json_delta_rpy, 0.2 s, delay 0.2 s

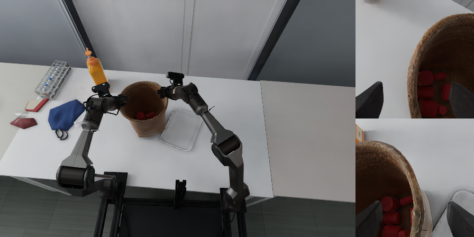R 434 54 271, 50 43 -75, 28 -90 -33, 69. L 349 295 273, 60 2 -80, 33 -92 22, 69. Camera -168 -26 1073, 50 2 -87, 9 -100 2

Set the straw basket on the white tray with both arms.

{"right": {"position": {"x": -0.4, "y": 0.1, "z": 0.2}}}
